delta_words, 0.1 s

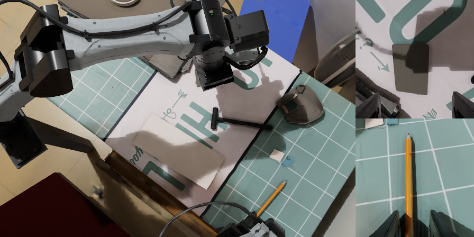R 175 806 -103, 53 63 57, 73 0 -68, 29. L 74 755 233, 12 99 4, 29 0 -96, 66. Camera 822, 0 99 16, 100 0 0

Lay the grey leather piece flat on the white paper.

R right 8 up 24 away 14 tipaway 4 tipright 4 open 1 L up 1 tipaway 0 open 1
